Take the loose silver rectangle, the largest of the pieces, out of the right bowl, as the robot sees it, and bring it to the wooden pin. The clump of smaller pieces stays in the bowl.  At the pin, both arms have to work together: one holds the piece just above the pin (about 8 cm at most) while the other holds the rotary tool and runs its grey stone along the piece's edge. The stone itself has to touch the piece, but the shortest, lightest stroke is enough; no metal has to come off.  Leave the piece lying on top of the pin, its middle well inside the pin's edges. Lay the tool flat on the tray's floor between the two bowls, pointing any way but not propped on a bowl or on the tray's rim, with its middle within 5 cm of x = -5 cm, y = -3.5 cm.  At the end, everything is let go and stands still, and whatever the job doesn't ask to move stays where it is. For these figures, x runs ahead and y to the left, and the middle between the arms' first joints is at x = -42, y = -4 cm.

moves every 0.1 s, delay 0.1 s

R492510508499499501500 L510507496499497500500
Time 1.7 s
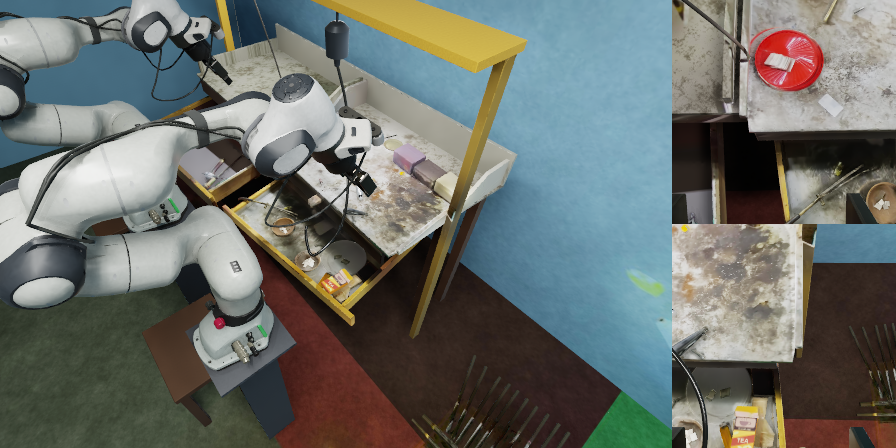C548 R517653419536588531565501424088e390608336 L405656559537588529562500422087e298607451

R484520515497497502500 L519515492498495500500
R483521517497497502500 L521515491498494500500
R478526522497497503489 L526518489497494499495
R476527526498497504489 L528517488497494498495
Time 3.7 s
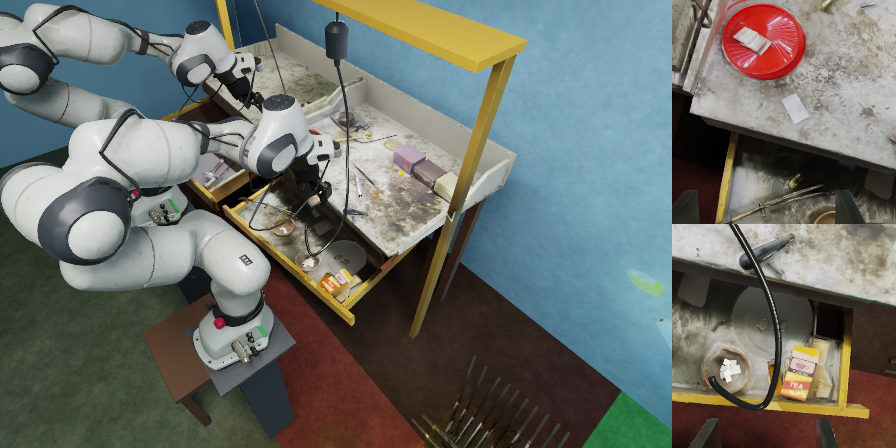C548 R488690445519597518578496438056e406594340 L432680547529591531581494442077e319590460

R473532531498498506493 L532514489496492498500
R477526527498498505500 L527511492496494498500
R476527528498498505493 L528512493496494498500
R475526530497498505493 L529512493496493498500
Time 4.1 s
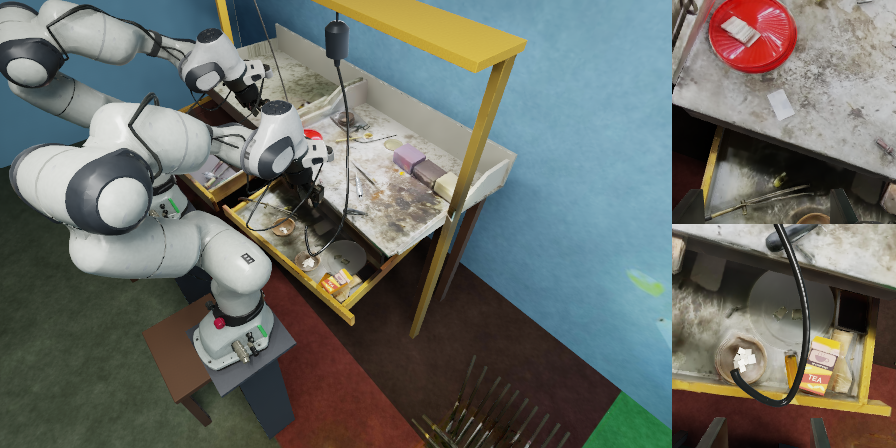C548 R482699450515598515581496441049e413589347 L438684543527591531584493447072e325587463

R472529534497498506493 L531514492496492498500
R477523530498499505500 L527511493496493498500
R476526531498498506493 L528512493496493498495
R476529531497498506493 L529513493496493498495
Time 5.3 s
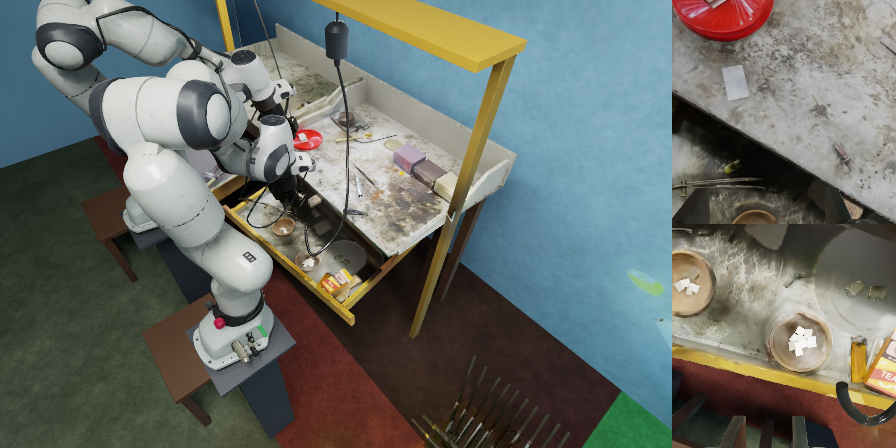C548 R463725467504600505587499451029e435580380 L457698535523593528593487465067e348581474

R494545518498496502500 L531515494498493499500
R495538515498498502500 L527512495498495499500
R496541514498498502500 L528513494497495499500
R498543513499497502500 L529513494497494498500
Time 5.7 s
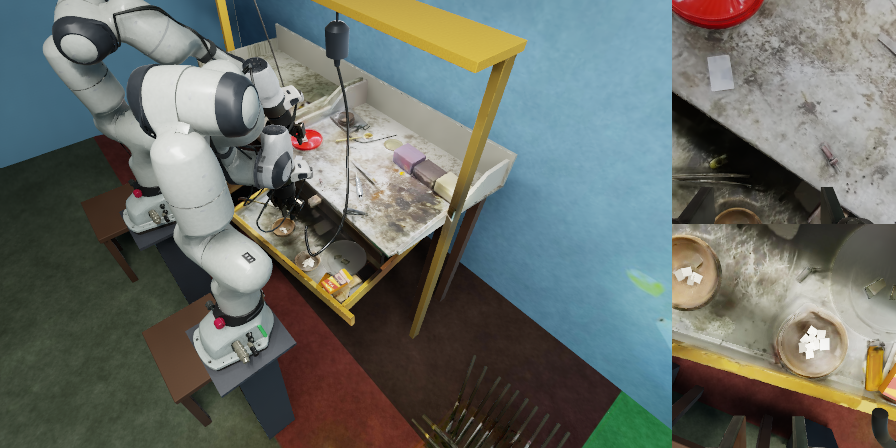C548 R461736469503600502590499456029e444582393 L463703532522593528595487471062e355581479

R499547512499496502500 L532515493497493498500
R500539510500498502500 L528512493497494498500
R500542508500498502500 L529513492496494498495
R499544508500497502500 L530514493496494499495
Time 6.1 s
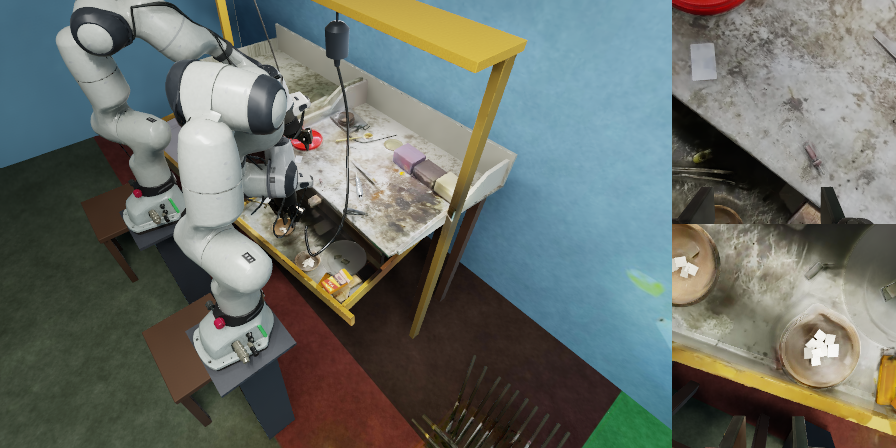C548 R461747470501600501591499459029e454587405 L469708530521594529596486476062e362581489

R498548507499496501500 L531516492496493499500
R497540507 L527513493496494500500
R499542503 L529514491495494500500
R502543499 L529515491496493500500
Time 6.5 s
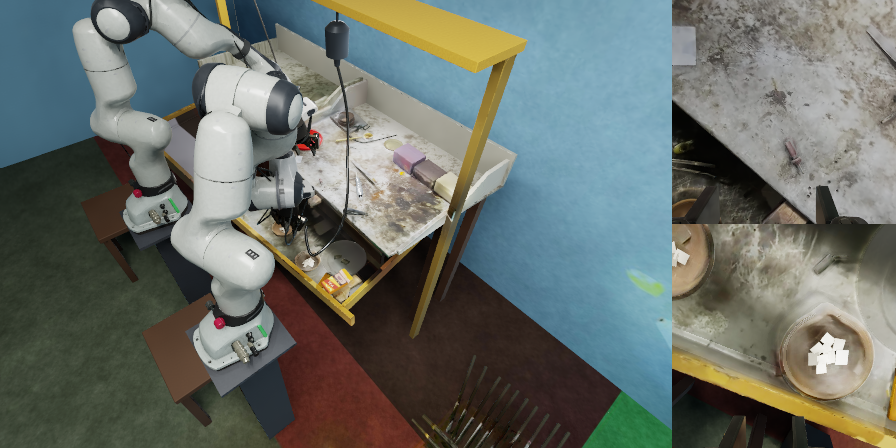C548 R460759470500600500593500463029e460594416 L475712528520594527597484482057e367583503

R505546494501499500500 L531517490497492500500
R504537495 L526514492498494500500
R504538492 L529516491498494500495
R505539491 L531517492499493499495
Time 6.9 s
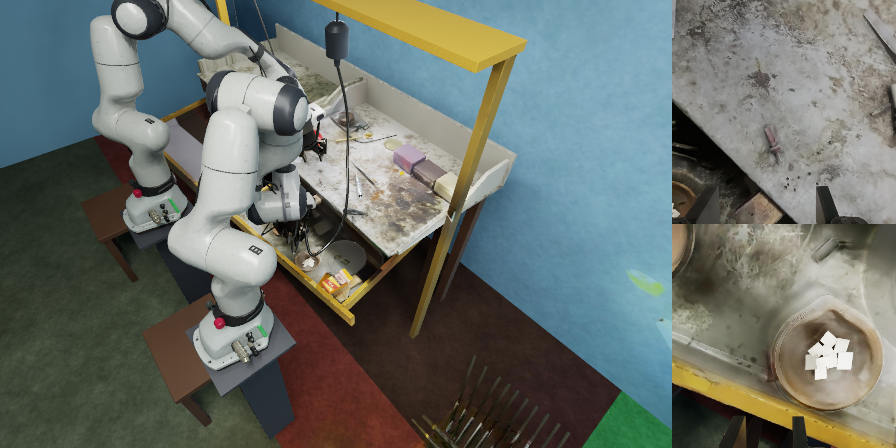C548 R461771467499600499593500464029e461602426 L482717525518595524598484489057e373588514

R506538490 L532517493499492499500
R504529493 L535520490499492500500
R501518498 L535521490499492500500
R500508503 L534520492499492500500
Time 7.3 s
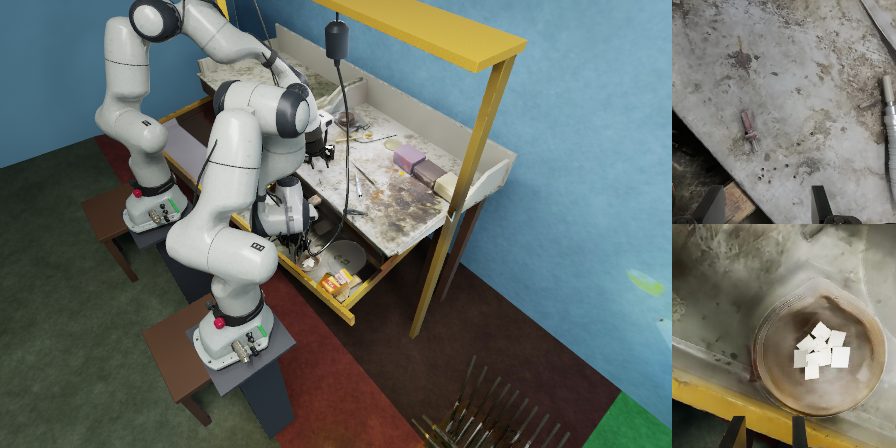C548 R463781463499600499593500464029e461610434 L488722521517596523599483497052e381593520

R500501505 L528515495500494499500
R501498505 L524512497500495499495
R500498504 L521509499501495499495
R500499503 L519507500502495499500
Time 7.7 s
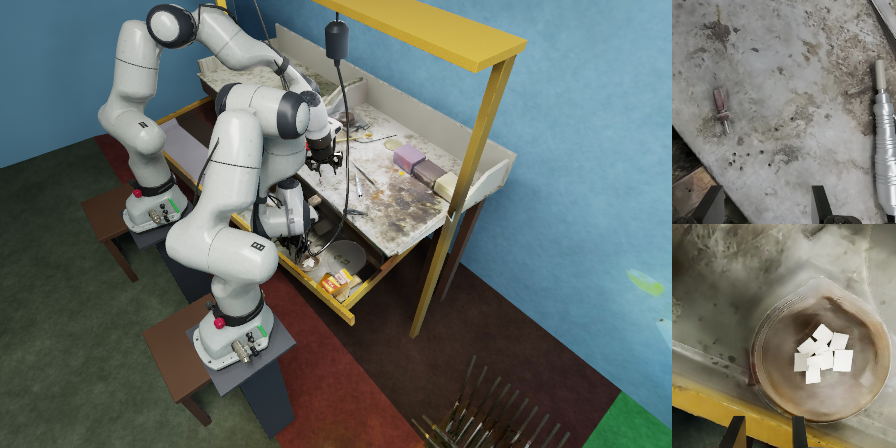C548 R463782464499600499593500464029e461612435 L495728518516597521599483503050e388599523

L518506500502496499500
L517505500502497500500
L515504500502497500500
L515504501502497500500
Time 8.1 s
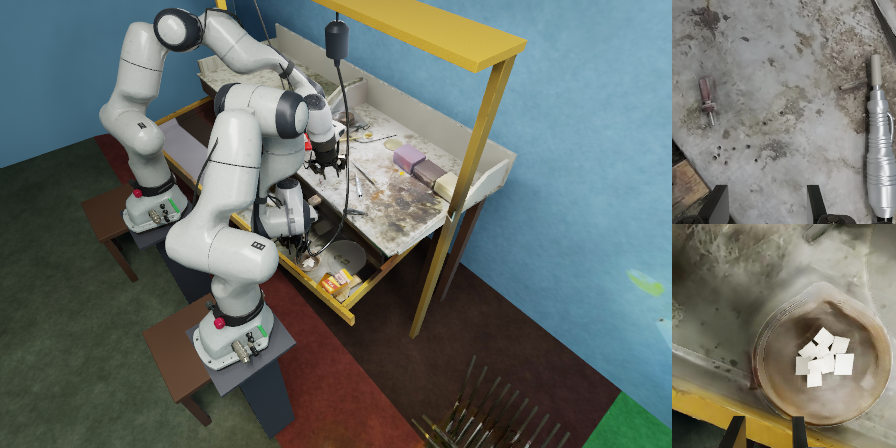C548 R463782464500600500593500464029e460612435 L498730517515597520598483506047e391602524

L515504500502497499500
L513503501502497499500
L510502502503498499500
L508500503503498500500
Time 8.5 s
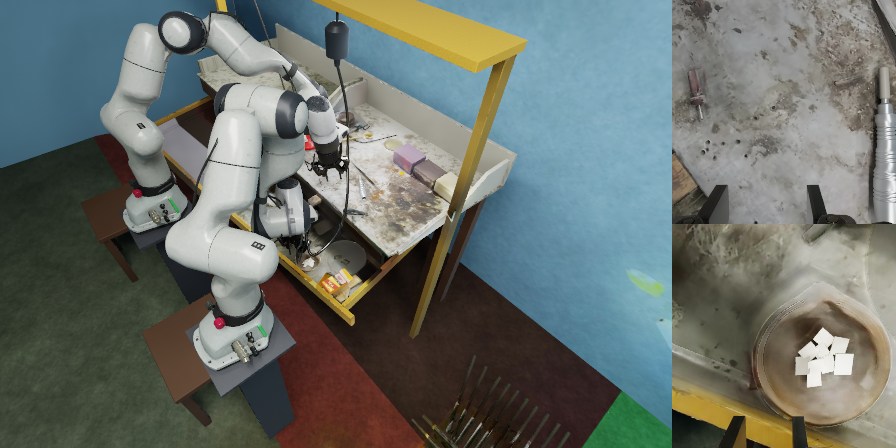C548 R463782464500600500593500464029e460612435 L500732516515597519598483508047e393604524

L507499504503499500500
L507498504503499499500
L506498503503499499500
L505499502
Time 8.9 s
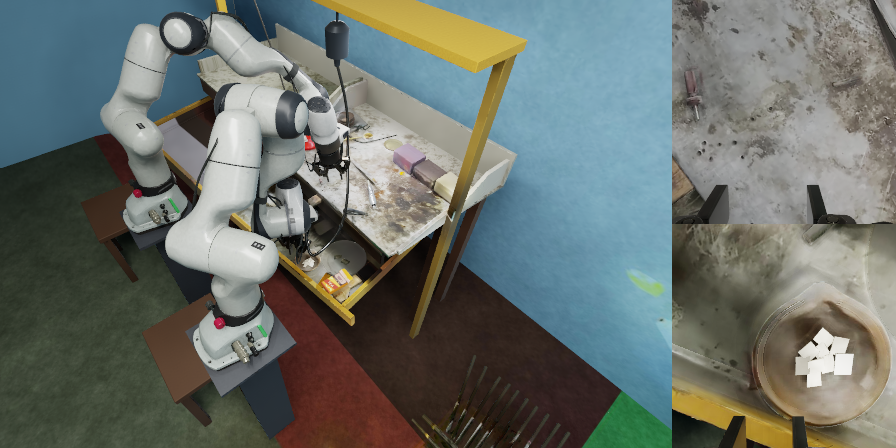C548 R463782464500600500593500464029e460612435 L501732517515597520598483509047e394605524

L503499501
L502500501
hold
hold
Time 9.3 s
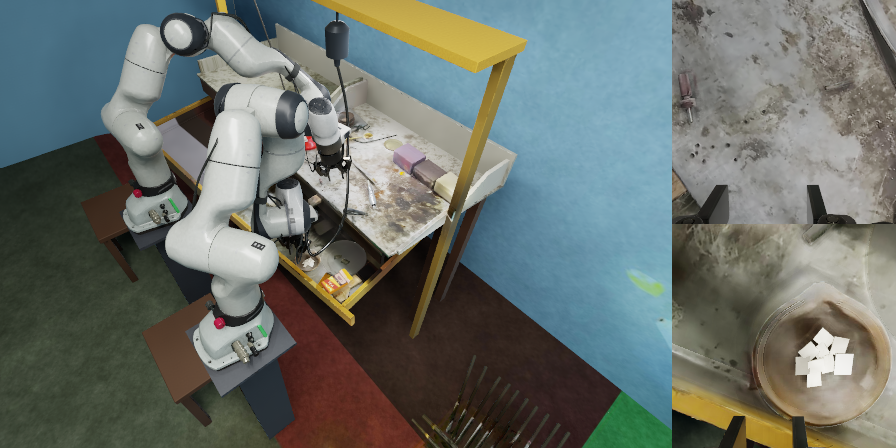C548 R463782464500600500593500464029e460612435 L502731517515596522598482509047e395605524

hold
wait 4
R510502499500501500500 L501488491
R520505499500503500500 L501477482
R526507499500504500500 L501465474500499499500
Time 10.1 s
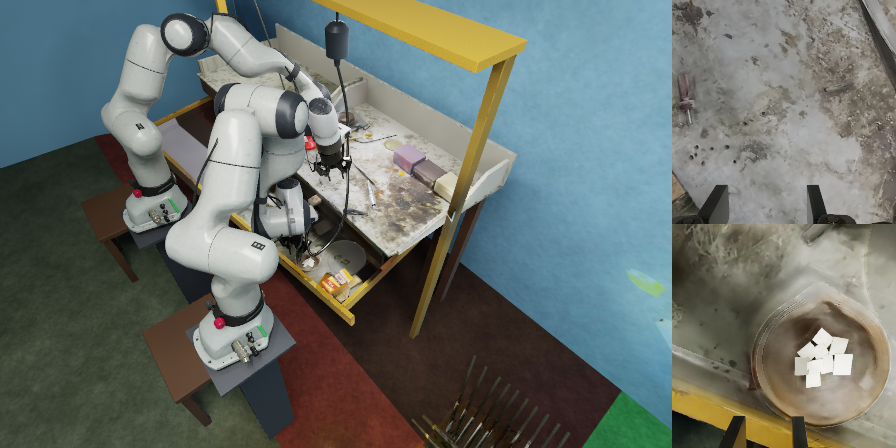C548 R464782464500600500593500463029e461612435 L503731517515596522598482509047e394605523

R529509499500504500500 L499457470
R527510498 L495453470501497499500
R523513498499501500495 L500452472501497500500
R519514498499500501495 L505454473501497501500
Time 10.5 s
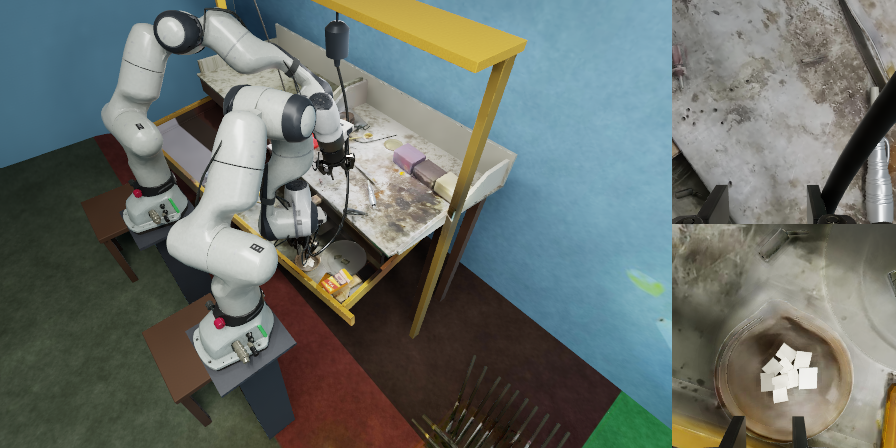C548 R471783464500600501591500458029e465614435 L506722508518596522598480509047e393602520

R516515498499499501495 L508459475500497501500
R513516499 L520471483499497502500
R510517499 L530482490498498504500
R507517500 L536491496497498505500
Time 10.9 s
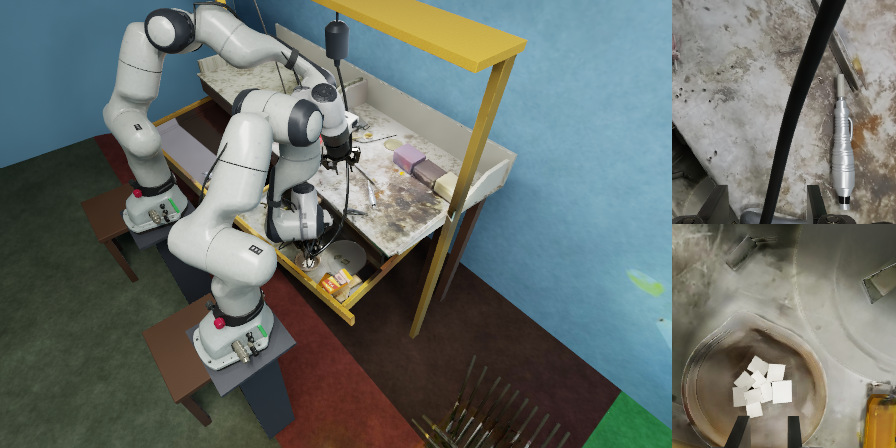C548 R476786464501600500590500456024e469616435 L510710503519595525597478510047e393600515

R504513500 L544502498496499506500
R502509501 L548511499495500507500
R502506501 L548515499494501507500
R501503501 L545525499494502508500
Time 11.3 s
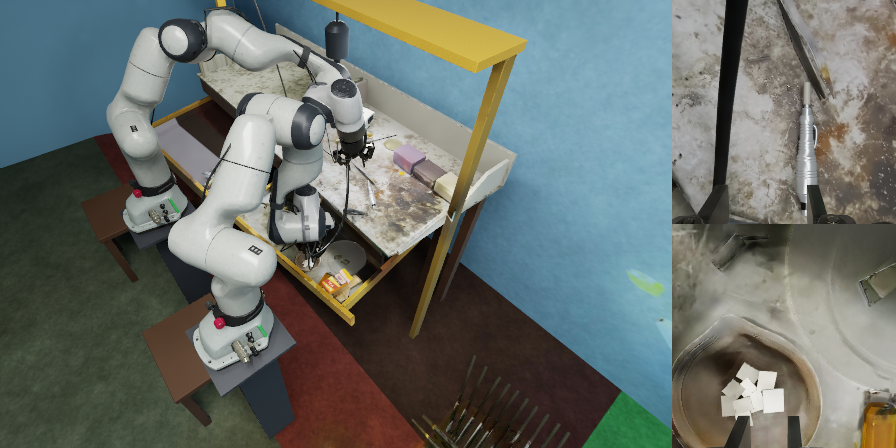C548 R477789464500600500590499456024e470619437 L522708504515595527597481513047e401607514

R501502500 L541532500494502509500
R501502500 L533531499494502509500
R500502500 L525535498494502509500
R500502500 L518535497494501508500
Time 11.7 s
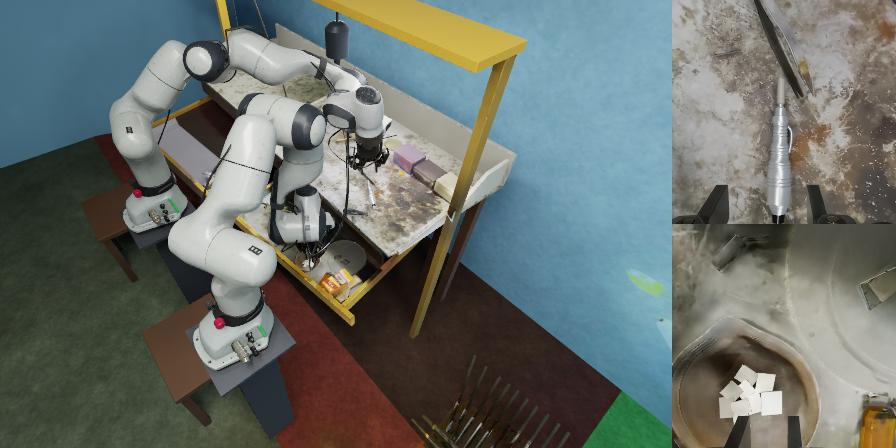C548 R478790464500600500591500458024e470620437 L532716507509596526598487513047e413621512

R499502500 L512533497495501508500
L508524496495502506500
L506519495495502506500
L505514495495502505500
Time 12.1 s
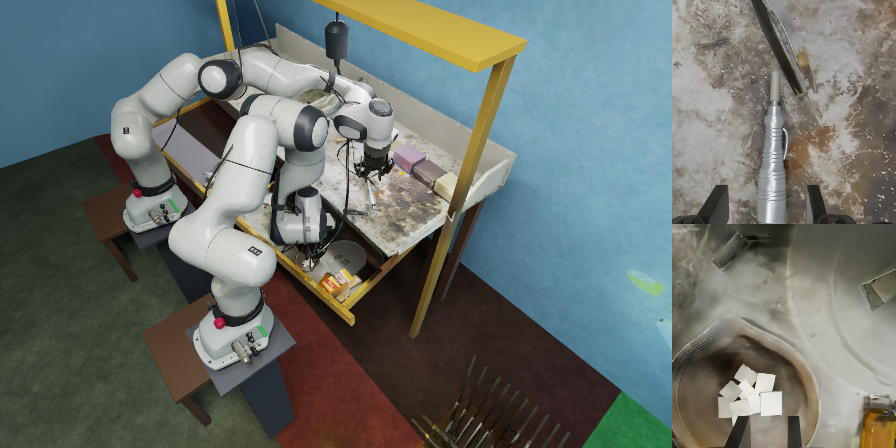C548 R478790464499600500591501459024e471620437 L536726508503597526599493513047e419632509

L504511496495502505500
L503510495495502504500
L503510494495502504500
L502509494495502503500
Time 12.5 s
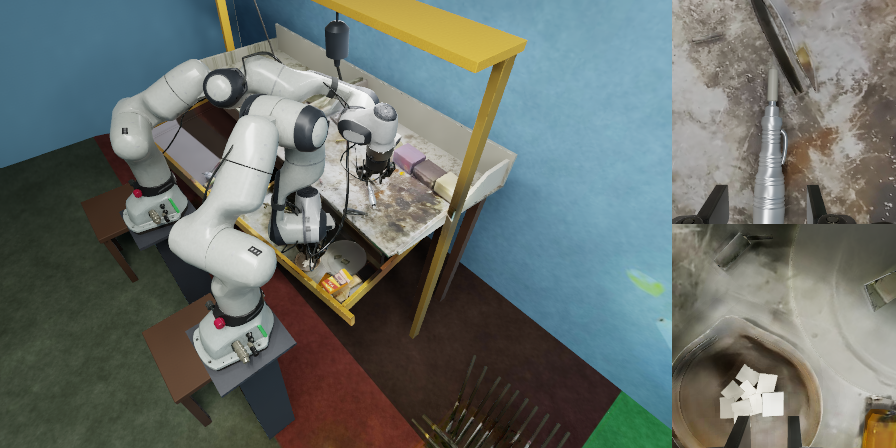C548 R477790464499600500591501459024e471620437 L537730509501597525599496514047e421638507

L502509494495502503500
L502509494495502504500
L501506494495502503500
L501503493495502503500
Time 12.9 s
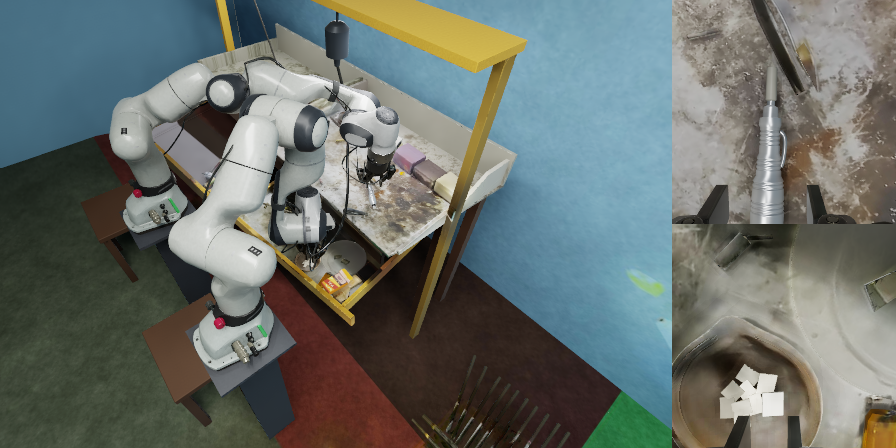C548 R477790464499600500591501459024e471620437 L537733509499597525599497514047e422641506

L501501492495502502500
L500499493495502502500
L500498493495502502500
L499498493495502502500
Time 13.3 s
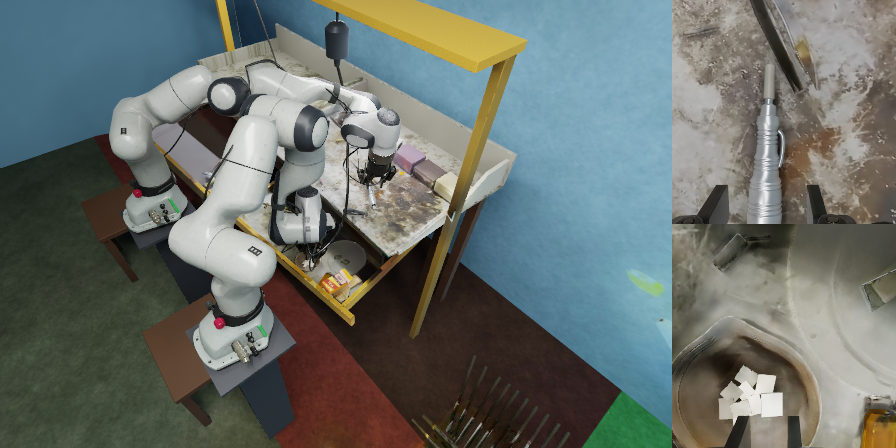C548 R478790464499600500591501458024e471620437 L537734509499597524599498514047e423643506

L499499495496502502500
L500500496
L500501498
L500502499
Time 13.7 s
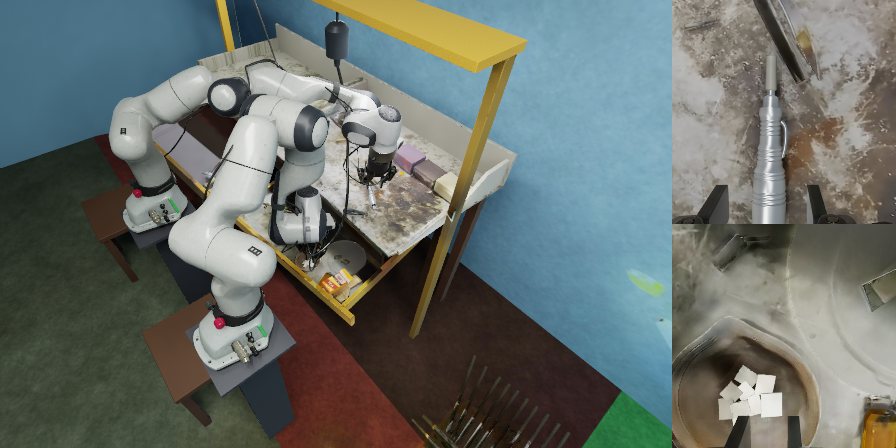C548 R478790464499600500591501458024e471620437 L537734508497598521599500512047e423643505

hold
hold
hold
hold
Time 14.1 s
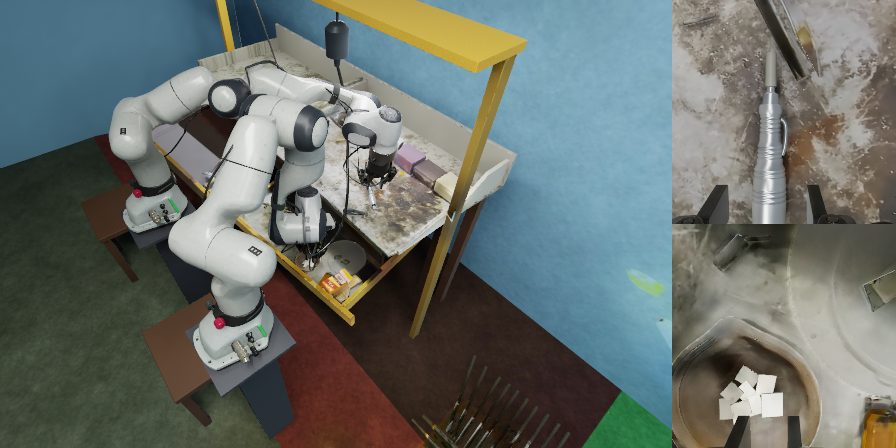C548 R477790464500600500591501458024e472620436 L537734507497598520599501512047e423644505

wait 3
R501503499498500502500 L498513500500501500500
R500506499497500505500 L497526500500502500500
R501509499496499509500 L497535499
R503512501495500511500 L498539498
R506514502495500512500 L499537498
R507517503496500512500 L500532498
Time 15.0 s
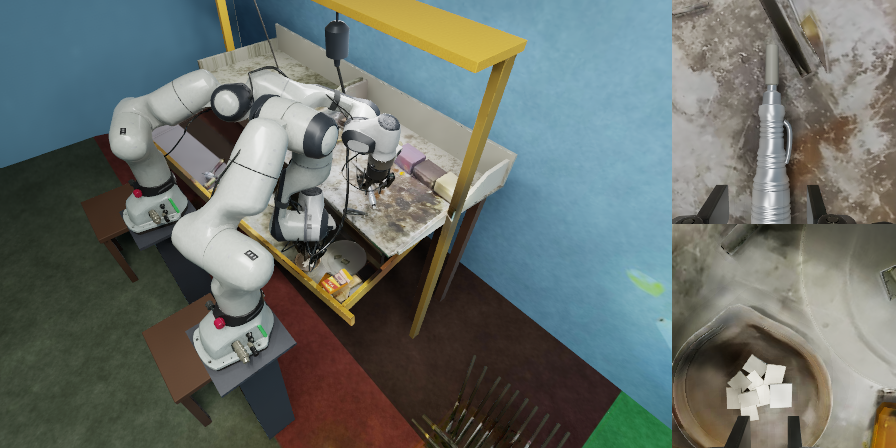C548 R476792463493600495591505460024e479621433 L536743508496598520599502511047e424647505

R505517504496500512500 L501520498
R502517505497500511500 L502510499
R501513506498500508500 L503503499501501498460
R501509506499500505500 L504499499501501498460
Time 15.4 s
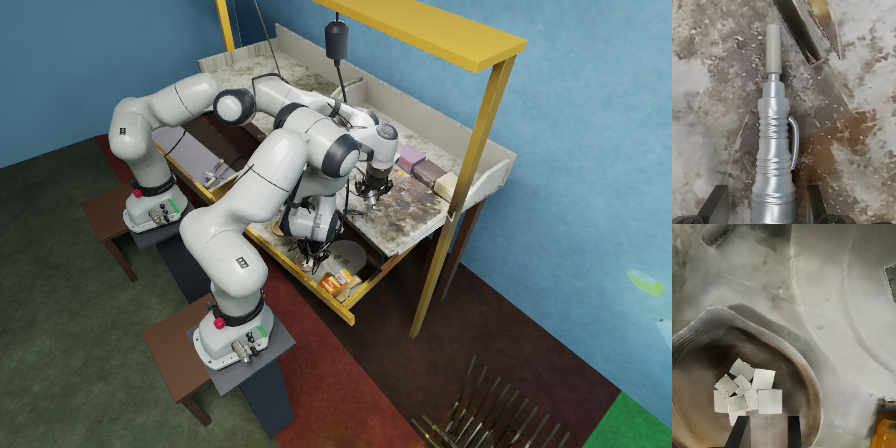C548 R477795462483598491591513460024e491625426 L536749507496598520599502510047e424650505

R501505505 L504499500501501498460
R501503504 L503499500501501498470
R502501504 L502499500501501498474
R503501503 L501499501501501499474
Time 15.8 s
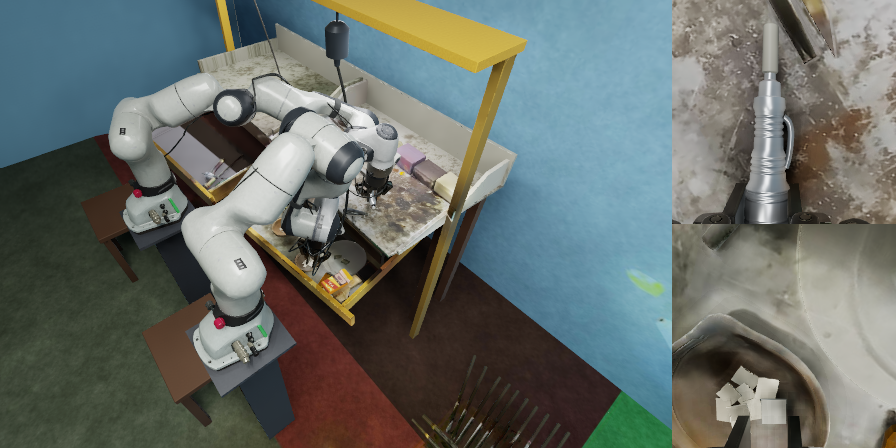C548 R477796463480598491591515460024e494628425 L537749507497598520599501510025e424650505

R503501503 L499500501501500500474
R502501502 L498499501
R501502500 L498499501
L498499501
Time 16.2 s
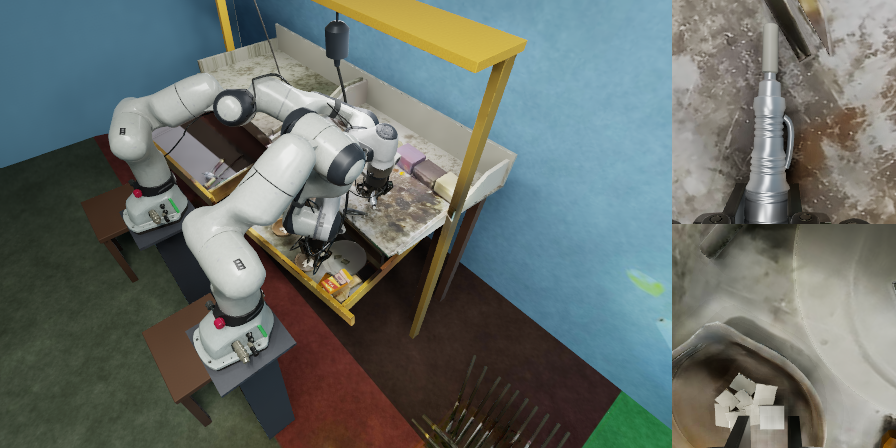C548 R478796464480597490590515460024e495628424 L537749507498598520600500510025e424650505

L498499501
R499502500 L498499501
R500503500 L498499501
R500504500 L498499501
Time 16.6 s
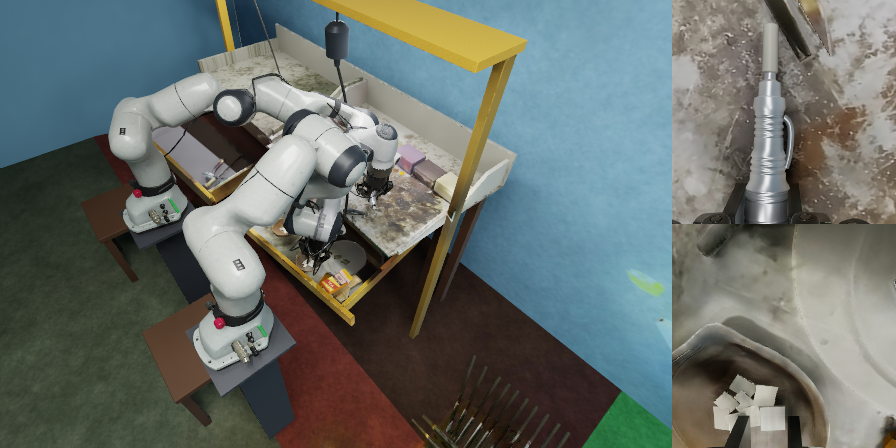C548 R477797464479597490590516459024e495629424 L537749507498598520600500510025e424650505

R501505500
R501505500
R501506500
R501505499 L500485501
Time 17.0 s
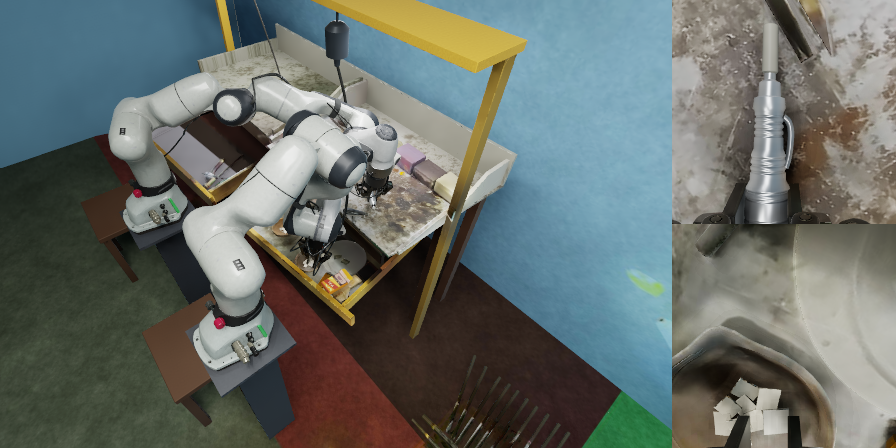C548 R477798464478597490590516459024e496630424 L537749507498598521600501509025e424650505

R501504499 L500470501
R501504499 L500468501
R501504499 L497459498500504499490
R501504499 L493456495499508499490
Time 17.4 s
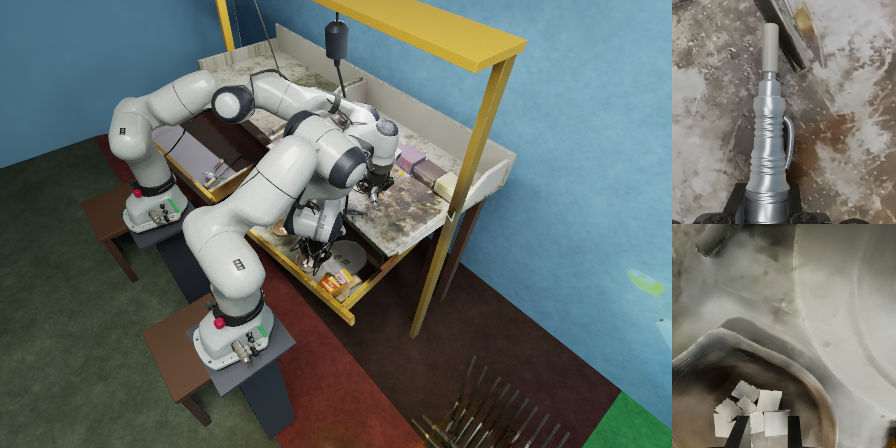C548 R477798464478597490590516459024e496630424 L538743508499597522600499509025e423646505

R501504499 L490453493498511499490
R501504499 L491464494497510499490
R501504499 L491463493496513499490
R501504499 L491462490496516498490
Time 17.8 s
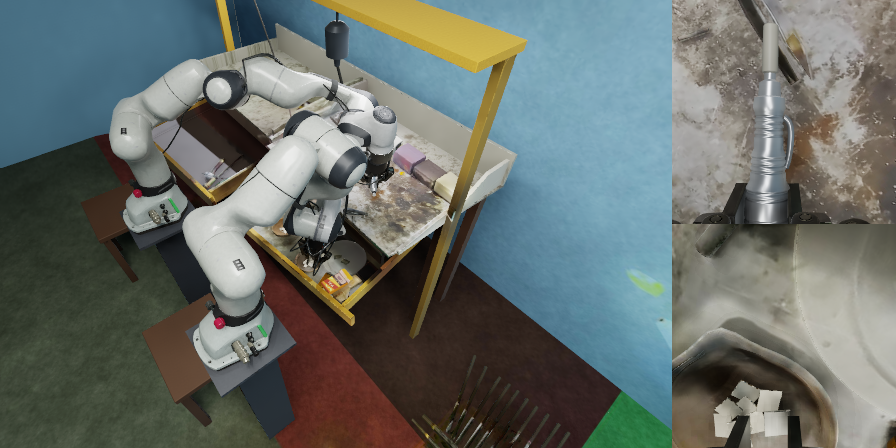C548 R477798464478597490590516459024e496630424 L536731507501597524600498502025e420635507

R501505499 L491459488495518497490
R501505499 L488454487495520497490
R501505499 L484451487496522497490
R501505499 L483454488496520498490
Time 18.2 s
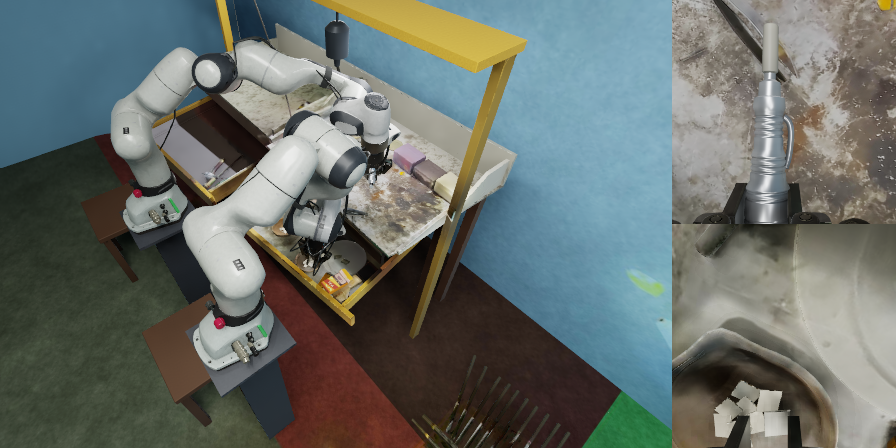C548 R477798464478597490590516459024e496630424 L534720506508597523599495486025e415624509

R501505499500500499494 L473461487496521499490
R501505499500500499494 L465467486496522500490
R501505499500500499494 L467476487496520500490
R502505500 L461484489496519501490
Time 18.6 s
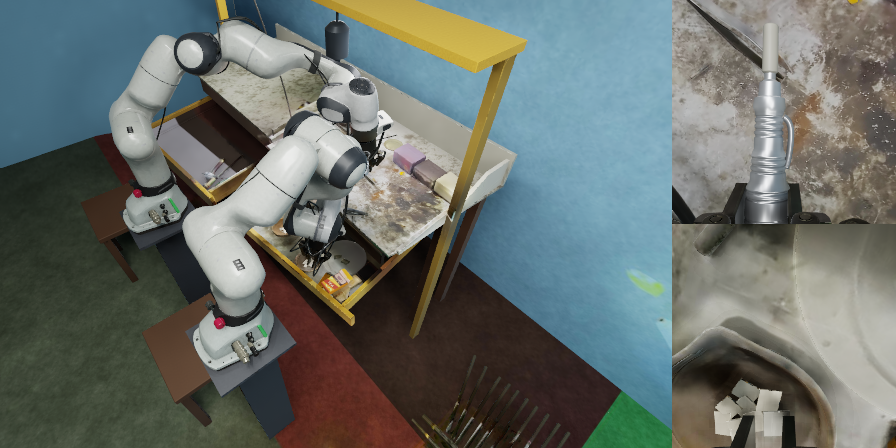C548 R477798464478597490590516459018e496630424 L528709504513597522594495467025e406612512

R502504500 L457489490496518502490
R502504500 L452492489496519502490
R502504500 L465492490497514501490
R502504500500500498493 L464491491497514501490
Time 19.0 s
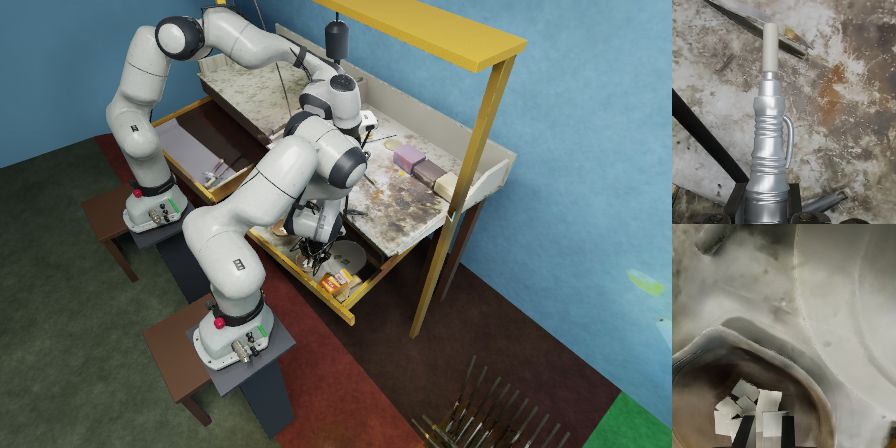C548 R477798464478597490590516459017e496630424 L515708503513597519588498452025e397603514

R502504500500500498493 L463491490497515501490
R502504500500500499493 L459491489497518501490
R501504500 L469489491497514500490
R501503500500501499495 L468492496498514499490
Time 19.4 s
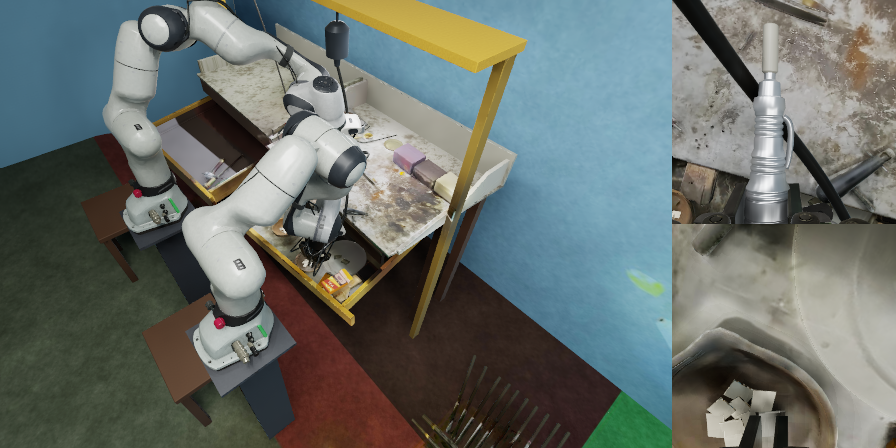C548 R477799463479597490590515460011e495630425 L503710503512598518580501441025e389596513

R501503500500501499495 L468494500498514499490
R501503500500501499495 L465498502498516499490
R501503499 L475496501498512498490
R502499499 L478499506498511498490
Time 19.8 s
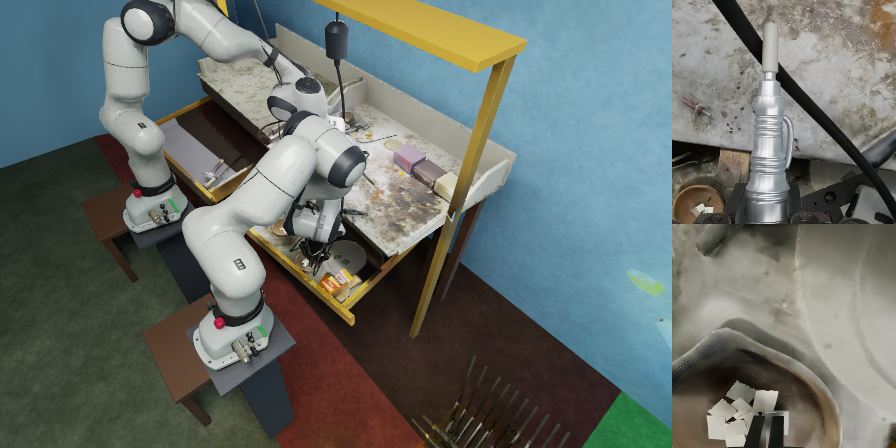C548 R477799464479597490590515460006e495630425 L491713505512598516572503431025e381590511

R502494499 L481502510498511497490
R502489500 L480506513497511497490
R502488500 L487503510497509497490
R502484500 L488504512498508497490
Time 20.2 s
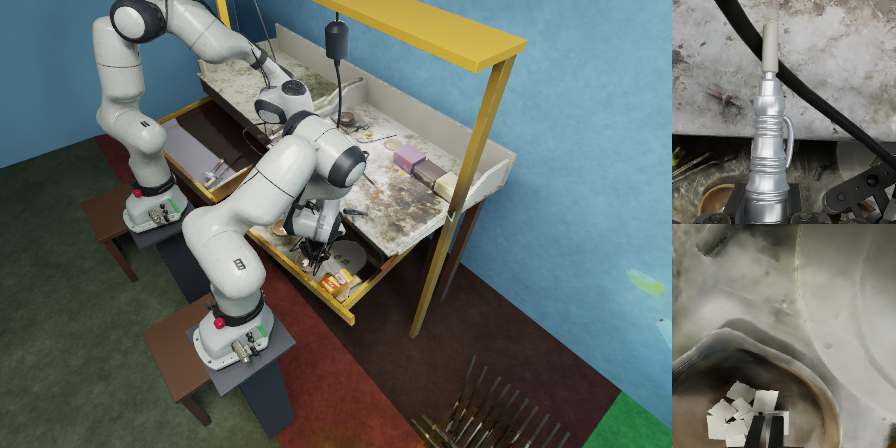C548 R477799464479597490590515460006e495630425 L481718510513598515565503424025e375587509

R502480500 L490506514498509496490
R502475500 L488509517498509496490
R501475499 L493505515499508496490
R501476498 L492507519499508496490
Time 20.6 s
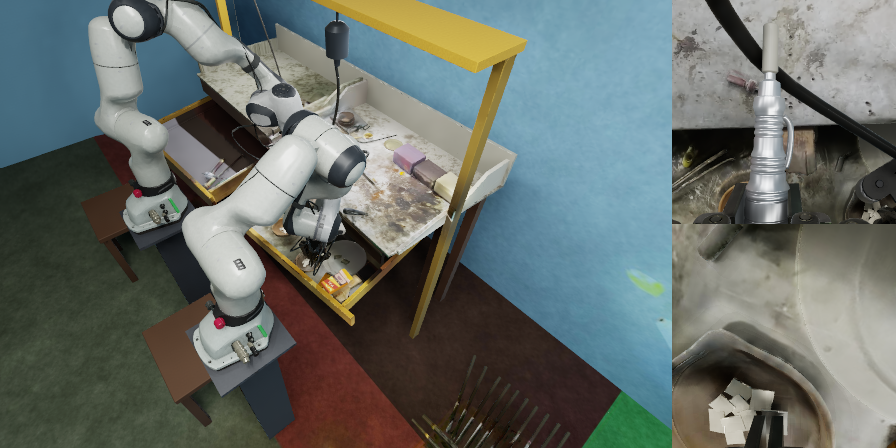C548 R477798465479597491590515460006e495630425 L473724515514598513560502420025e373587510

R500478496 L492508522500509496490
R499479494 L489512525501510497490
R498480493 L493509521501508497490
R498480493 L491511522500508497490
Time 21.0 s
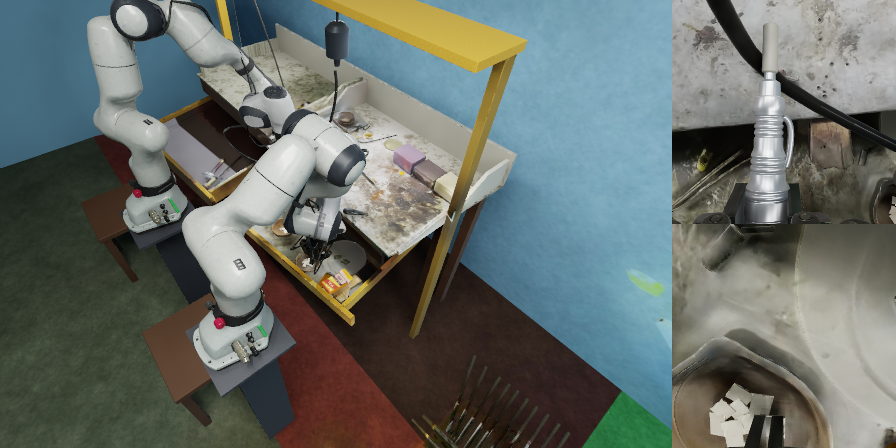C548 R478797465480598491591515460006e495629424 L467729521515598511555501416025e372587512

R499481494 L490514522500509497490
R500484496 L488517525499509497490
R502488499 L491516521499508498490
R502494501 L494515518498507498490
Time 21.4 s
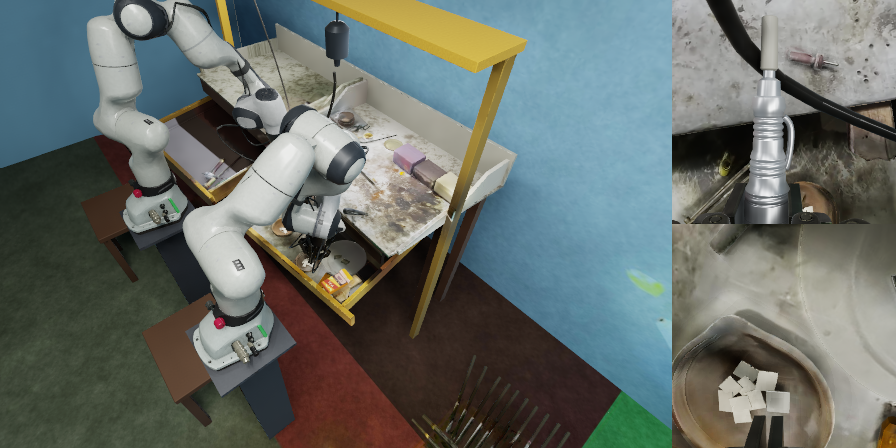C548 R477793463479597490590515459006e494625423 L460734528517598512549502413025e371587514

R501499502 L498514515498506499490
R500503502 L500513514498505498490
R499505502 L501512514498505498490
R499505502 L502510513498504498490
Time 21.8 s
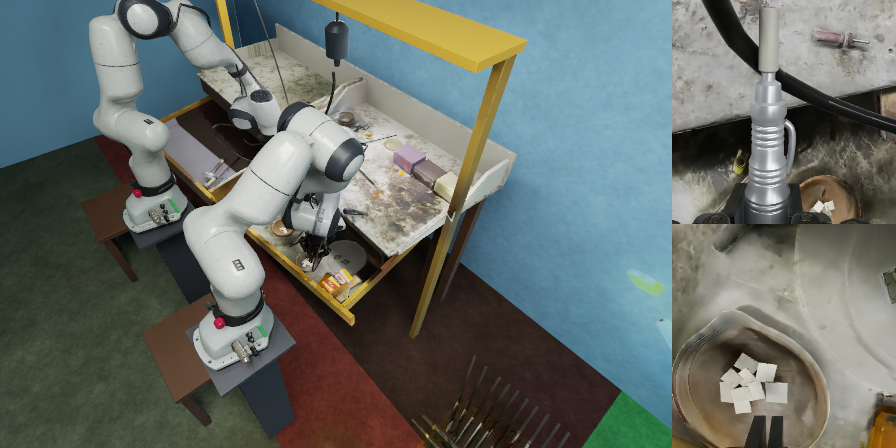C548 R478791463480597490590514459006e493623422 L456738532517598511545502411025e371588517

R500505502 L503509511498504499490
R500505502 L505507510499503499490
R500505502 L505506511499503499490
R500505502 L506506511499503498490
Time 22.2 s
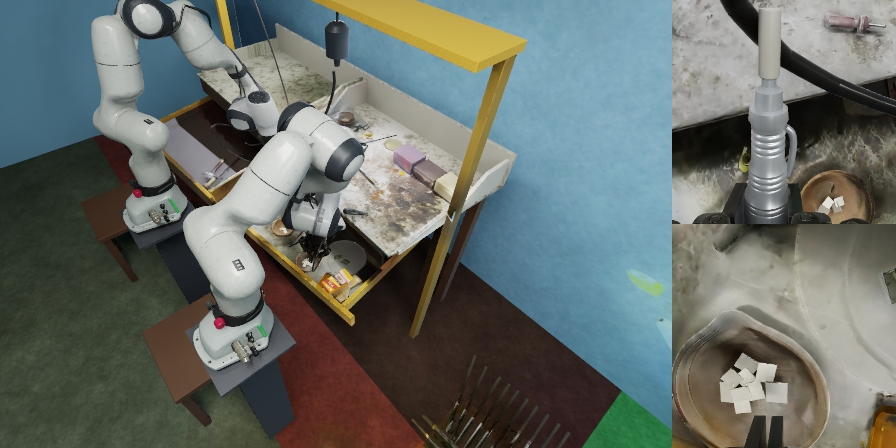C548 R478791463480597490590514459006e493623422 L453741534517598510543502410025e371589519

R500505502 L508504510499503498490
R500504503 L515501506499504496490
R502503504 L519497502499504496490
R502502504 L521495501499504495490
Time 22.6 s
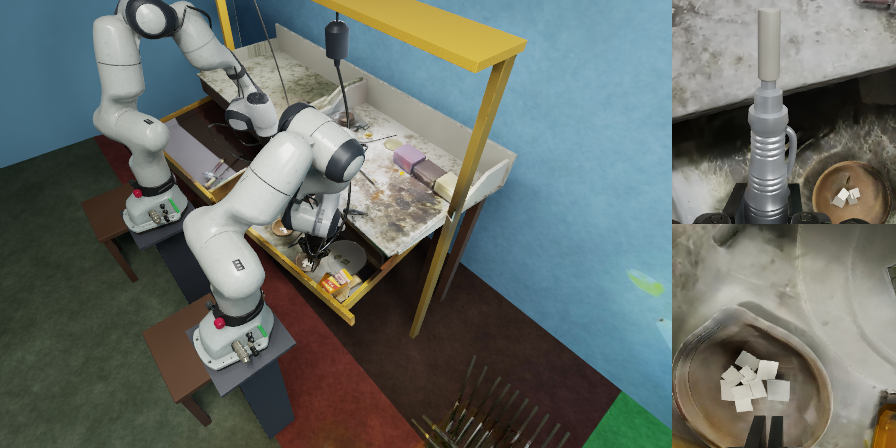C548 R477792463479597490590515459006e494624422 L449743536515598510543502410025e371589521

R502502504 L522495500499504496490
R501501502 L522494500499504496490
L522495500499504496490
L520495501499503496490
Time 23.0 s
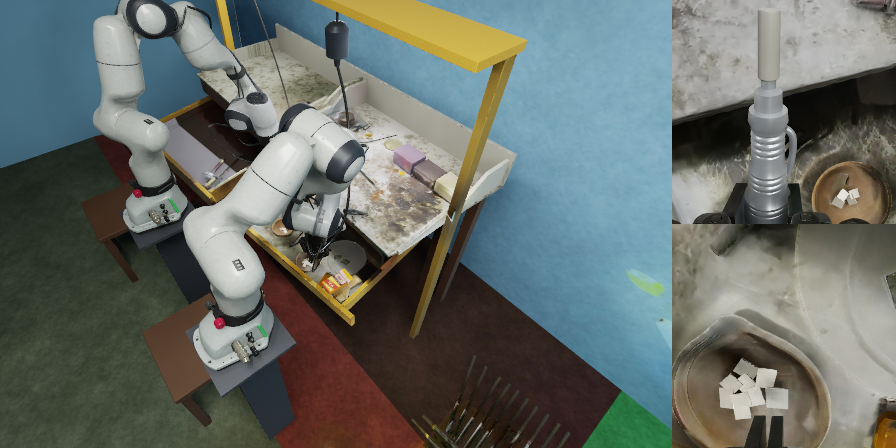C548 R477792464479597490590515459006e494624422 L450743536516598509542502409025e371590521

L517497501499501497490
L512499501
L506500501
L502501500
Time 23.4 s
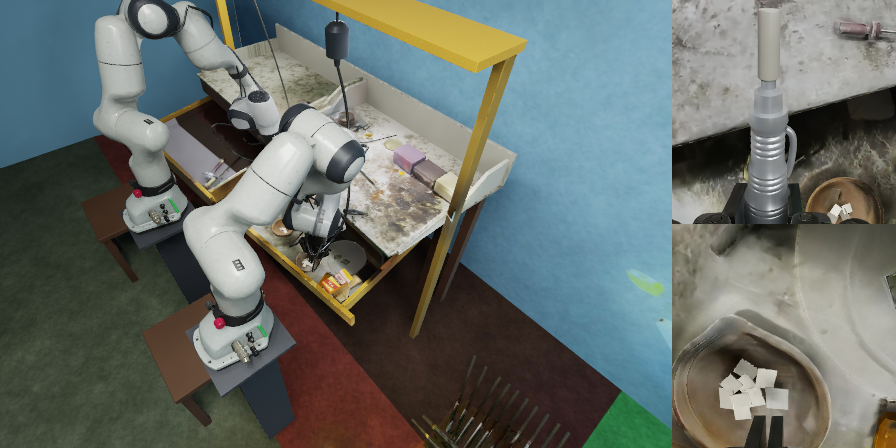C548 R477792464479597490590515459006e494624422 L455742537519598508540500409025e372590522

hold
L498500500
L498499500
L498499500
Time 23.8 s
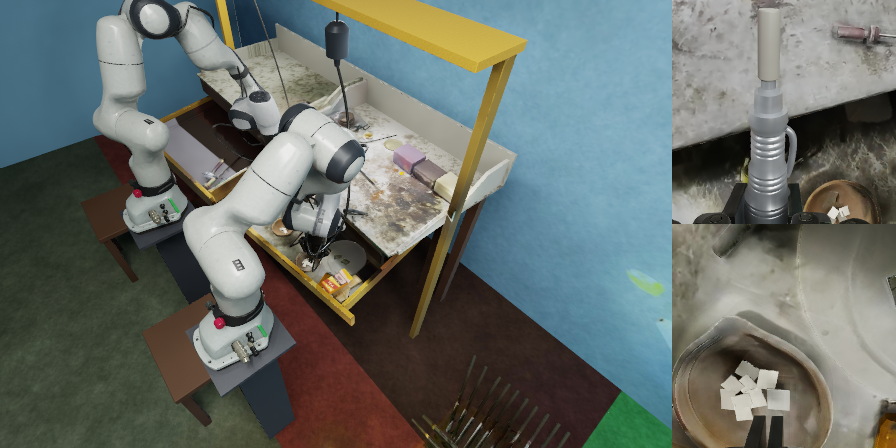C548 R477792464480597490590515459006e494624423 L455742537519598508540499409025e372591523

L498499500
L498499500
L498499500
L498499500
L498499500
L498499500
L498499500
L498499500
L498499500
L498499500
R500502500503501497514 L509495508501503500490
R500505500505502493511 L521491515501506500490
R499507499506502491520 L533487523501509500490
R496506497505502491508 L542485529501510500490
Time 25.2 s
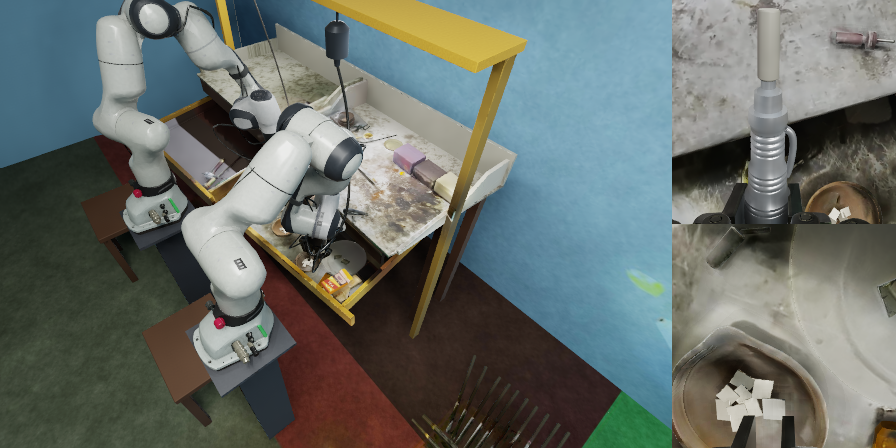C548 R479793465483598494589513457017e491625425 L457741538519598507538500407025e372591524

R495505497504501492508 L546487530500511500490
R497502497503500495500 L548497529498511500490
R499501496 L550506527497511500490
R500500496 L543512522496509499490
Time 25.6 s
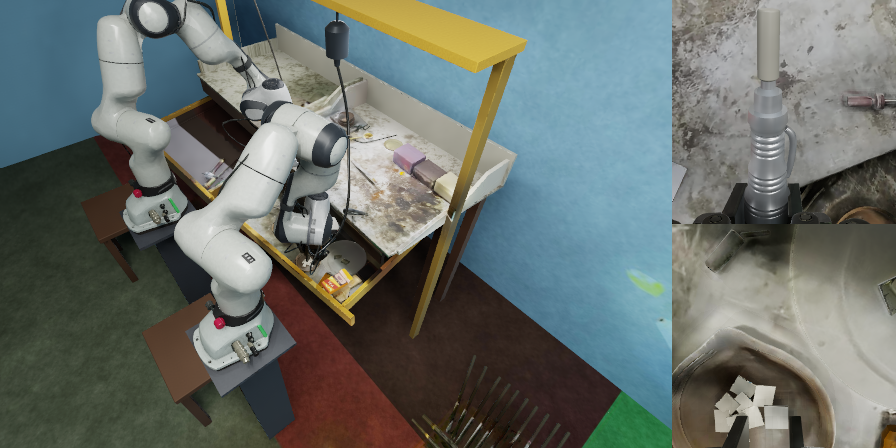C548 R477795465491600499589508456025e483625432 L467735547519598509528504404025e372592526

R502500495 L534519515496506499490
R501500495 L526524510496504499490
R500500496 L517526507497503500490
R499499496 L513527506
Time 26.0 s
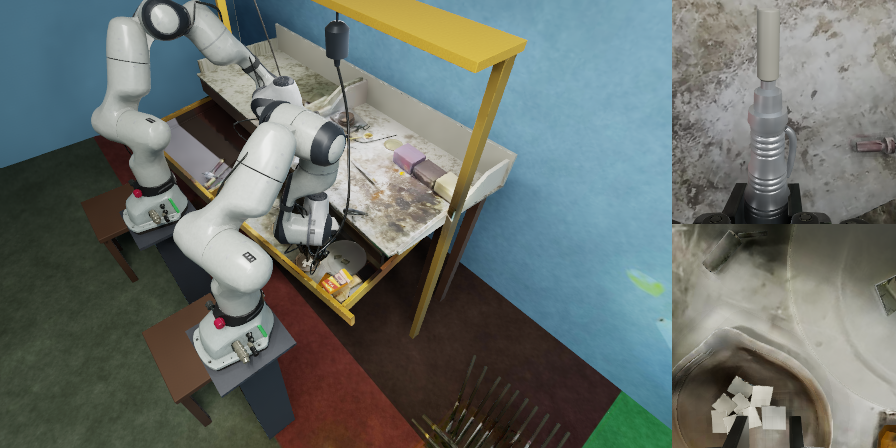C548 R478795465492600499590507456025e482625433 L475738551520598505523500403025e375598534

R499499497 L511527506
L510526506
L510526506
L510526506
